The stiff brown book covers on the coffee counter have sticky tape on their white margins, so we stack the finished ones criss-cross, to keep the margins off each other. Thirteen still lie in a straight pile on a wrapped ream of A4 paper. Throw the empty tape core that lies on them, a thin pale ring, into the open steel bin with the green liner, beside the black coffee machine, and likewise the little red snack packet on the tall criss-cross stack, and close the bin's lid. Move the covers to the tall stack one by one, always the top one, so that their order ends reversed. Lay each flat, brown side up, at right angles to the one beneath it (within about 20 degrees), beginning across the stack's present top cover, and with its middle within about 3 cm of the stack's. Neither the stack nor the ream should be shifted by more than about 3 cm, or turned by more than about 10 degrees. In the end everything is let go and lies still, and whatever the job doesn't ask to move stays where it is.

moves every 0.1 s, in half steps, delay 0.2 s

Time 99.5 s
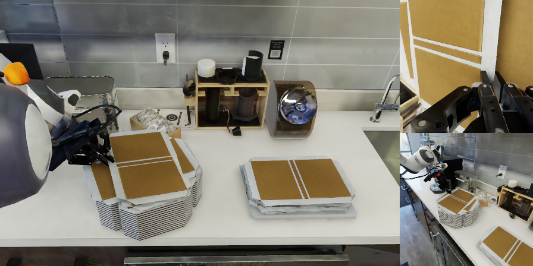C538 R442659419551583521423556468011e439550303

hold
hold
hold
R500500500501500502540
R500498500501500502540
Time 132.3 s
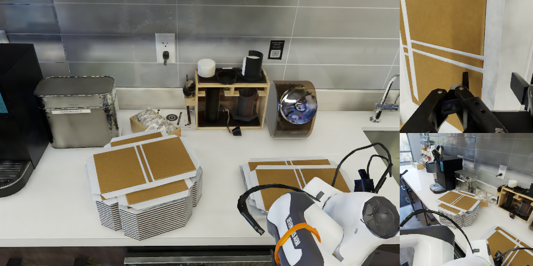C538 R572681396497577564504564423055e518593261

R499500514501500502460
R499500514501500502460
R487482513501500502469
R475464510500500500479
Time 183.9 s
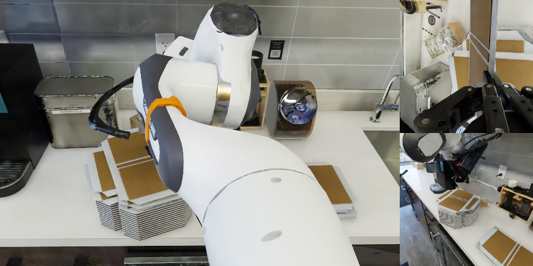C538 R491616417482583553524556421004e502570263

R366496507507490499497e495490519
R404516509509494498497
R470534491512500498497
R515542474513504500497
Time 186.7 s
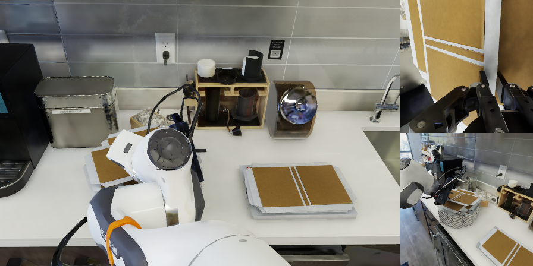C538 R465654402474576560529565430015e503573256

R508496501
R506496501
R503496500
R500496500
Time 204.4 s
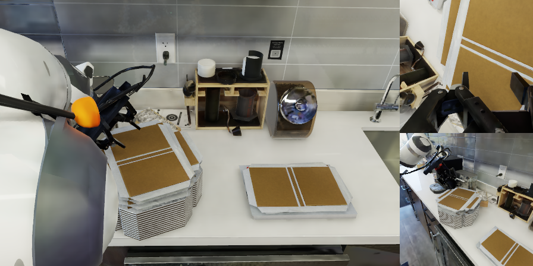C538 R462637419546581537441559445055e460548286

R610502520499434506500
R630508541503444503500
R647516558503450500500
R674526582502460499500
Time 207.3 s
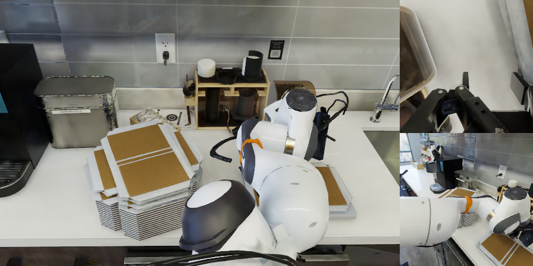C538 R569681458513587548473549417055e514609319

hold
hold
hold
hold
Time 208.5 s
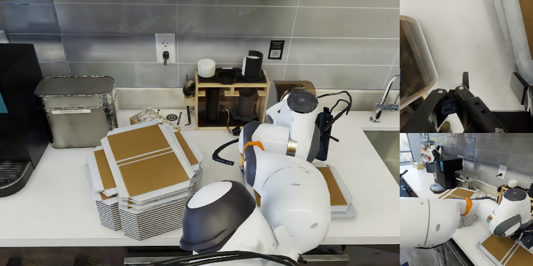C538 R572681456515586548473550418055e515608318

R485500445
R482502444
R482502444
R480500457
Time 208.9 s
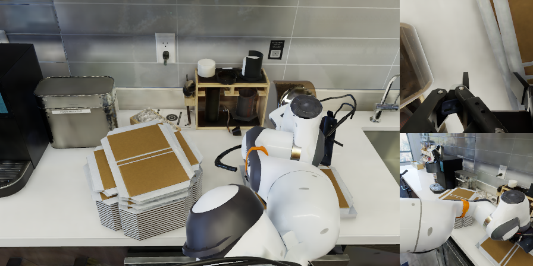C538 R573681451516586548473551418055e517605313

R479498468
R479484478
R480468485
R482450463500498500500
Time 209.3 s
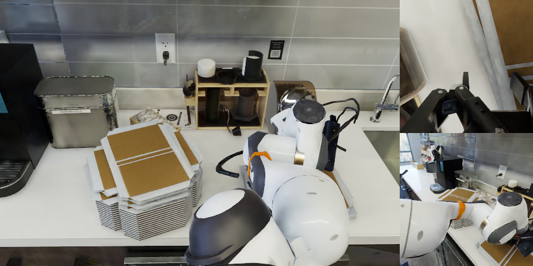C538 R573681447516586548473551418055e518602309

R483438436501496502500
R484456386507486499500
R482478346513476500500e513438336
R477502319520468499500e514458307
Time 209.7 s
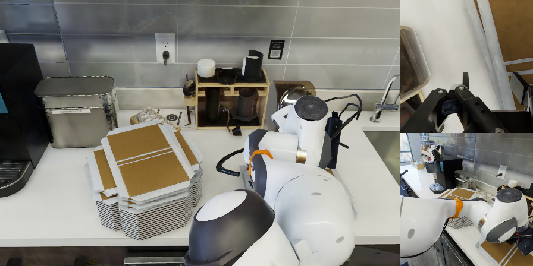C538 R573675444516585550474552419055e518599304

R468514308523464499500
R460514310526462500500
R451506322528460500500
R452508358530460501500
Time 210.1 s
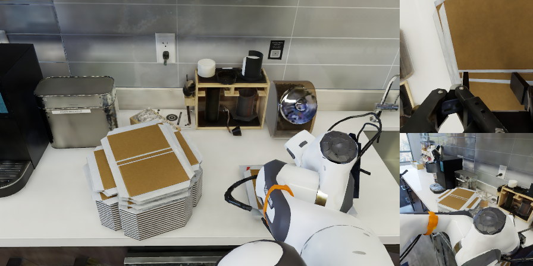C538 R576677419511581557485558420055e521596280

R455514389531464500500
R462520451527474501500
R466524500523482502500
R475506529517488502500
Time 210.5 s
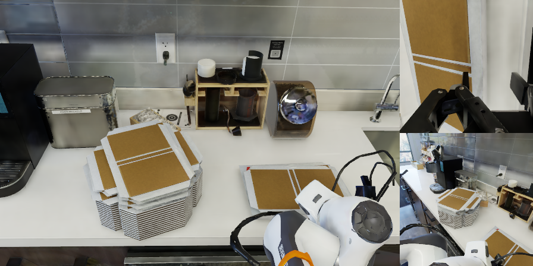C538 R573684393502576564498564424055e520602255

R482492535512490498500
R493480526507494496500
R504476517506496495500
R507474512503498495500
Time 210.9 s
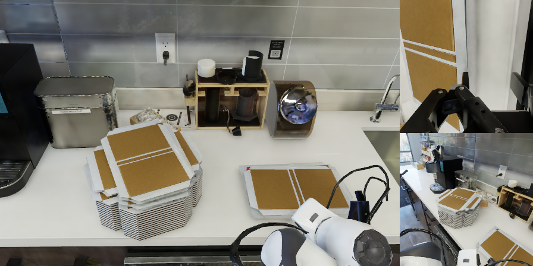C538 R569688393497572569499569428055e520610249

R509476511503498495500
R505478509
R502484506
R500492503
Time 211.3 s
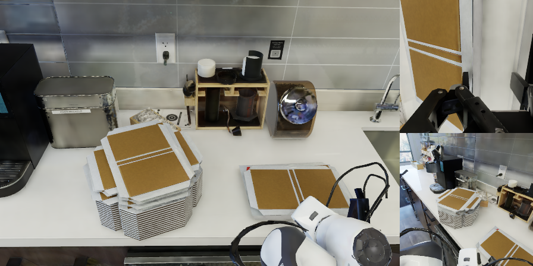C538 R569687394497571570501570429055e520610250

hold
hold
hold
R500486482
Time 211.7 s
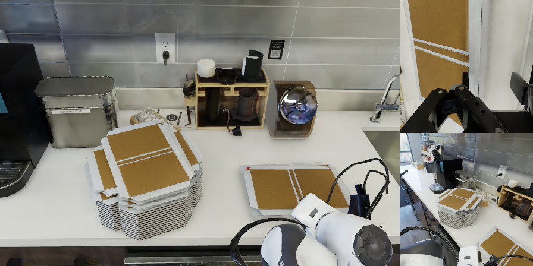C538 R569685395498571571502571429055e520609250

R501472463
R501436460
R497408461
R488408507491504502500
R485420554487508503500
R484458615478518505500
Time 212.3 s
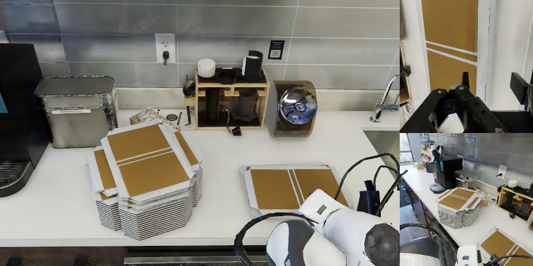C538 R572676392499569572502572431055e519607248

R489486660474524506500
R505500688470530504500
R520504696470534501500e494436744
R531504695470538499500e477460745
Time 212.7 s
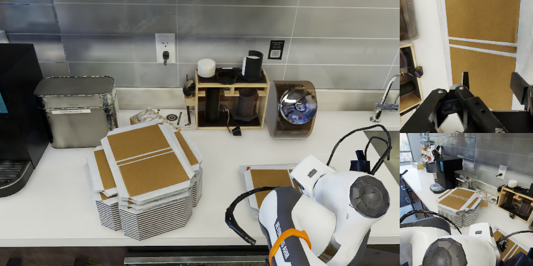C538 R567669408500573568496568427055e519599261

R538504687470538499500
R540508667472538500500
R538520650474536500500
R538550599480528504500
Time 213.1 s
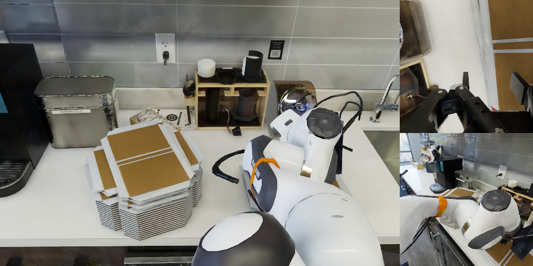C538 R566668440508581558486559420055e518593295

R536580556485522504500
R534600513489516506500
R535612486492512509500
R529604479494510508500
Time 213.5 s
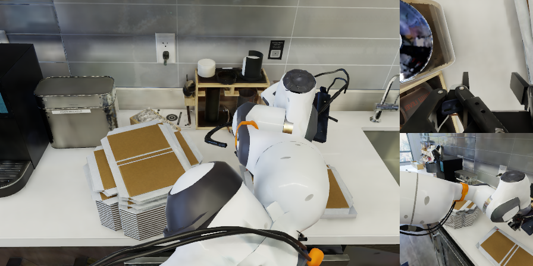C538 R567666458516585551479553418055e512597317

R522588479495508507500
R514570486495506504500
R510556490495504504500
R510550490494504502500
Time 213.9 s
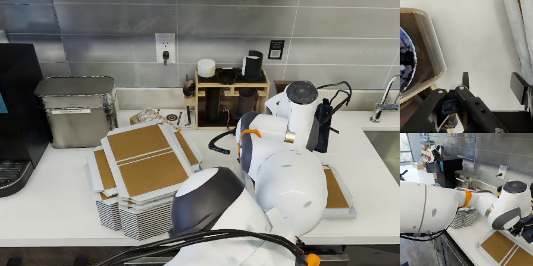C538 R570675457515586549475552418055e512601319

R508548488496504501500
R508550488494504502500
R507552486494504502500
R505546488495504504500
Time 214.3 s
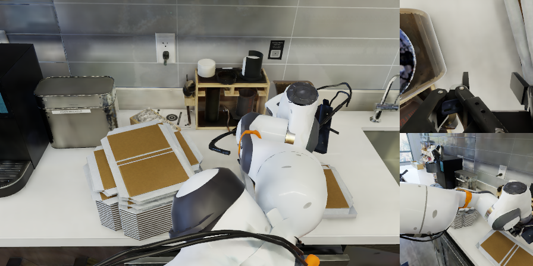C538 R570675458515586549475552418055e513602319

R505534491
R505516496
hold
R500494500e495490504
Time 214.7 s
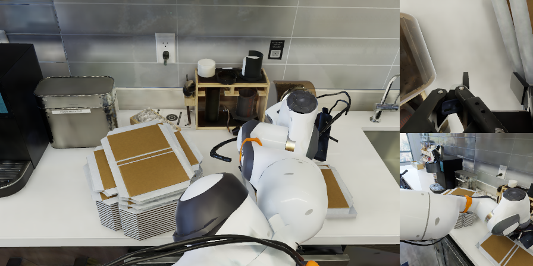C538 R571682456514587548473550418055e513605319

R497496500e494490502
R496498498
R496496498
R496494495
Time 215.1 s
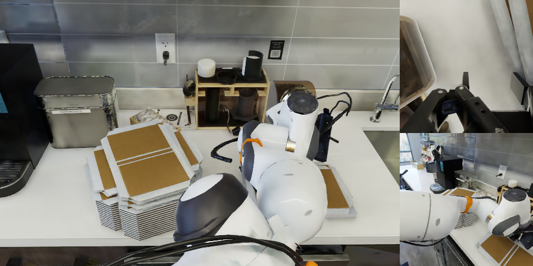C538 R571682456515587548473550418055e513606320

R498494494
R499496496
R497496497
R496498495
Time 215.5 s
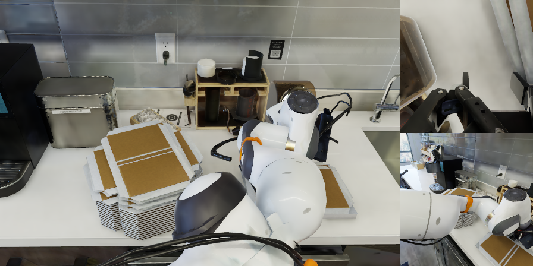C538 R571682456515587548472550418055e513605320

R495500497
R495502497
R497502497
hold
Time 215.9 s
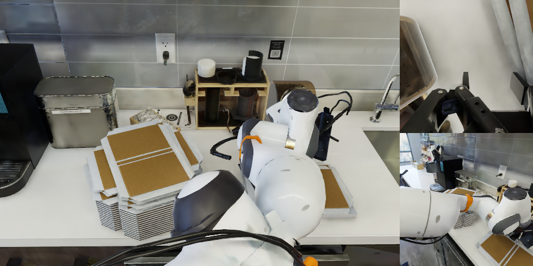C538 R571681456515587547472550418055e513604320

hold
hold
hold
hold
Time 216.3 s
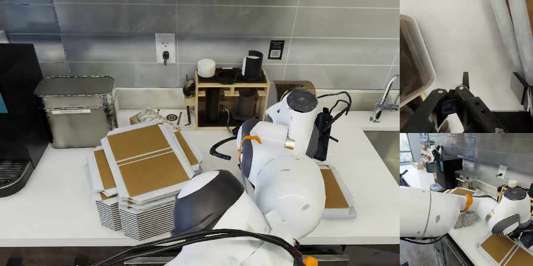C538 R571681456515587547473549417055e513604320

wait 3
R499500496
R500500487502502499500
R501498479
R503498472
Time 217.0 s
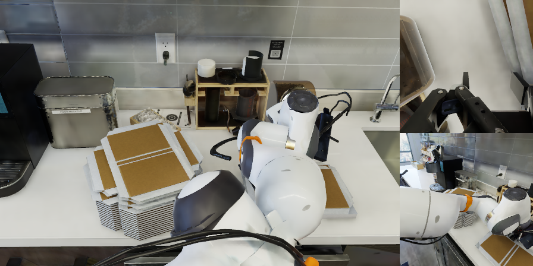C538 R571681455515587547473549417055e513604319

R502498467
R500500466
R498502466
R496502467
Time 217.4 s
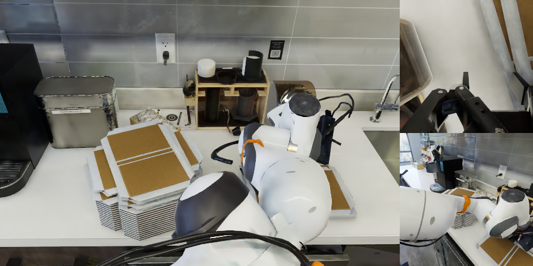C538 R572681452515587548474550418055e514602316

R496502467
R494502468
R494500477
R494498487
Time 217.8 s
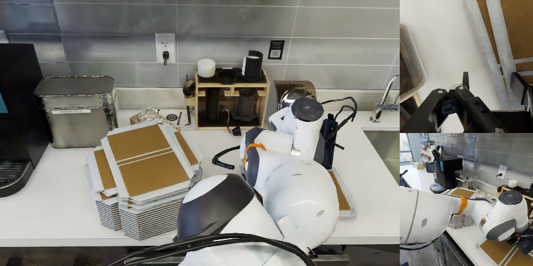C538 R572681447515587548474550417055e515599313

R495484494
R494468499
R496450477503502500500
R498438450503500500500
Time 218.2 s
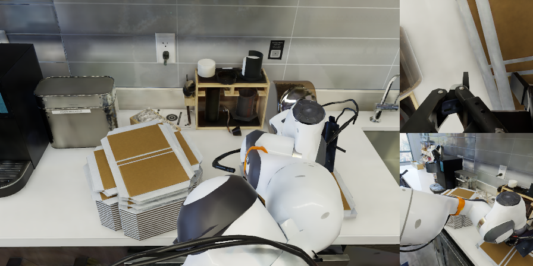C538 R572681445515587547474550417055e515597310

R497456399510490500500
R496478360514480499500
R492500333522472498500
R485512322526468497500
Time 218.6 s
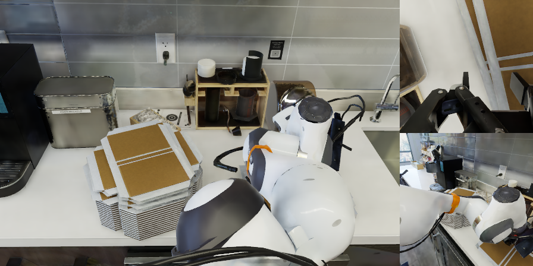C538 R572674438514585550476552418055e516592301

R481512326529464497500e512516298
R477504340532464497500e505546296
R478508373533466496500
R482514403534470498500
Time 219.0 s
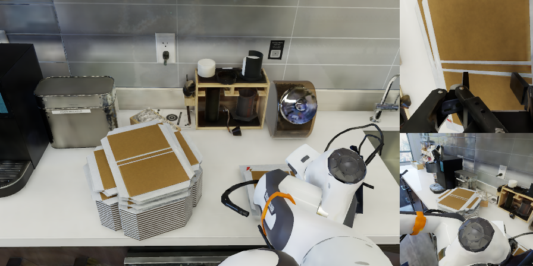C538 R573678409507581558489558420055e518590274

R489522462530478499500
R496526511524486498500
R505510537519492497500
R511496545512496495500
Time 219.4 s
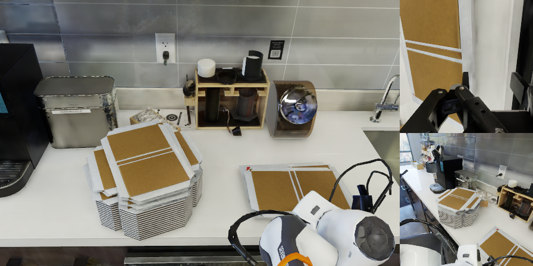C538 R569685389498575566499566425055e517598252

R522486536508500494500
R532482526505502491500
R535482520505502491500
R535484518504502492500
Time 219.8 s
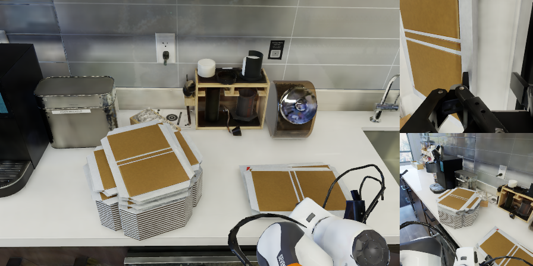C538 R565687392494572569500569428055e519603251

R528488515503502495500
R519492513
R509494511
R502498506
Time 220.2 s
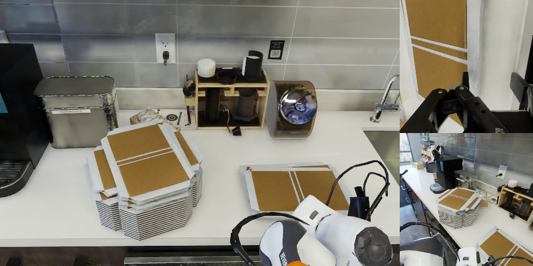C538 R569686393497572570502570428055e519604252

hold
hold
R496498498
R497498497
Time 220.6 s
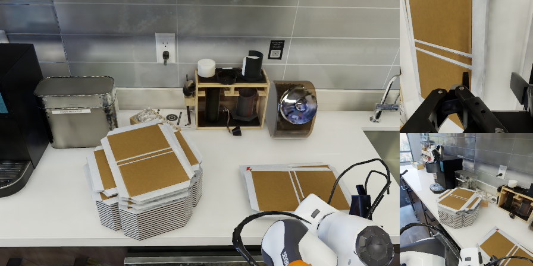C538 R570686395497571571502571429055e520605253

R497498497
R498498494
R498500494
R498500494
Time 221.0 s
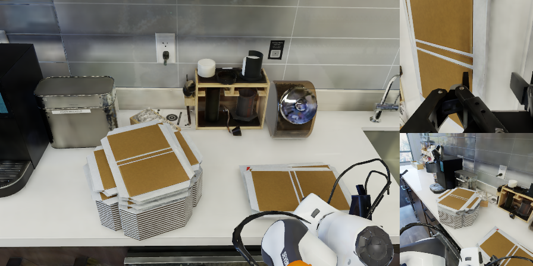C538 R570685395497570571502571430055e520606253

R496500495
R496500495
R495500497
R495500497
R496500498
hold
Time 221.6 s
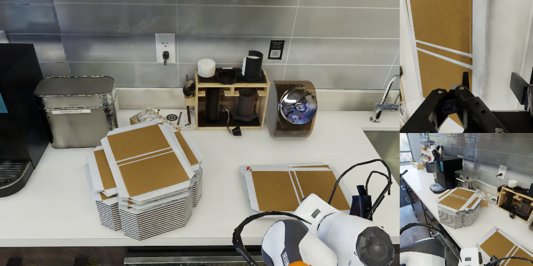C538 R570685395497570571501571430055e520605252

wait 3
R502486480
R503472463
R502438462
R500412466
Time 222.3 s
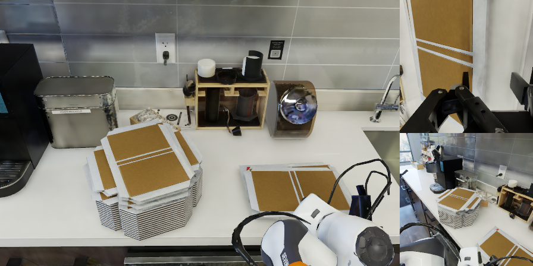C538 R570685394497570571501571430055e519605251

R497408515494504499500
R495418563488510502500
R495452626483518504500
R500480672477524504500
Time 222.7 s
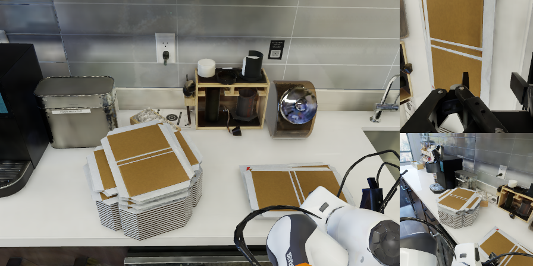C538 R571673391499570571501571430055e517601249

R514494702474528500500
R527496711475532498500
R537490711476534496500
R543490706476536496500
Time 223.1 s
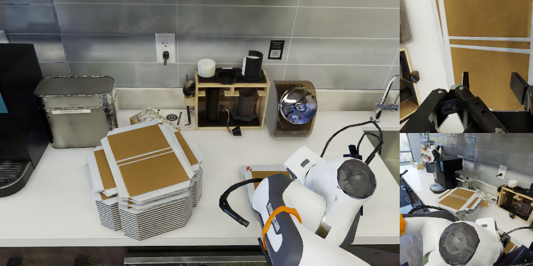C538 R566671413501577563491563423055e518592270

R544498684477532498500
R539510670482530500500
R534538620487522503500
R530566577493516504500
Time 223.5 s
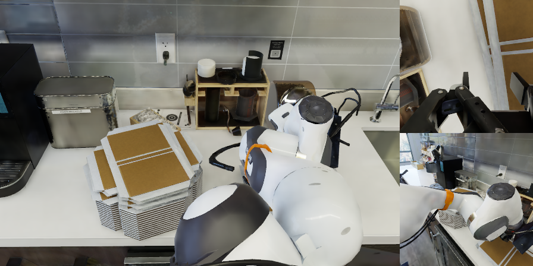C538 R567668442512584552480554418055e515590302

R527588535497508505500e495564563
R525596511498504507500
R517584504501502507500
R508566509
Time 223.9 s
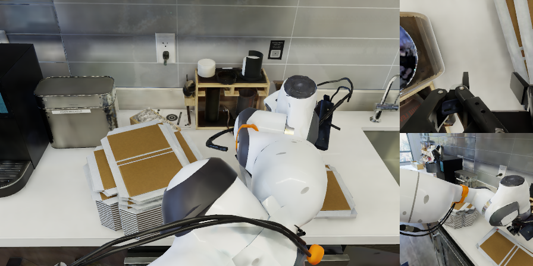C538 R570672453517587547474550417055e511595317

R501550514
R497538515
R496534517
R496532517
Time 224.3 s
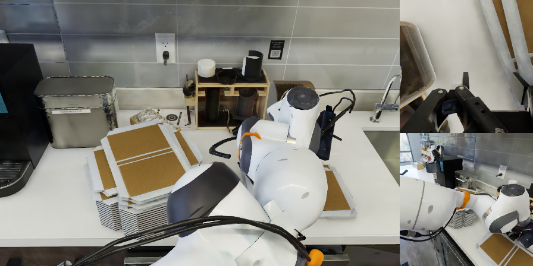C538 R572677452517587546472549418055e512598318

R497532515
R497532515
R499530514
R499522511
R501512507
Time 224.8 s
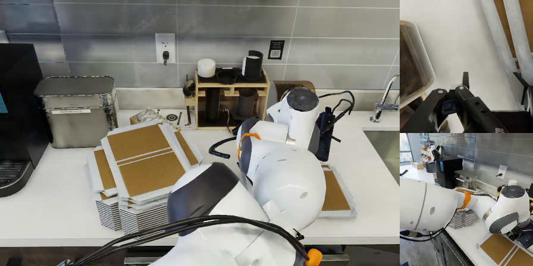C538 R571679453516587547472549418055e512599318

hold
R502496499
R499496496
R497498497
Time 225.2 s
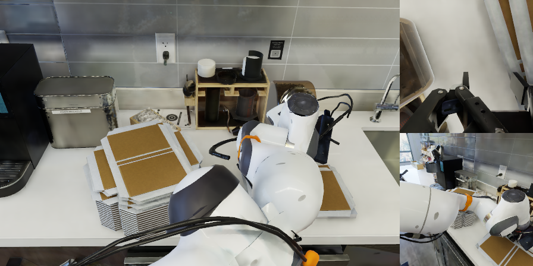C538 R571682455515587548473550418055e512602320

R497498497
R497498497
R497498497
R497498497
R497498497
R497498497
R498498488
R499498480
R499498470
R499496462
R498496457
R496498454
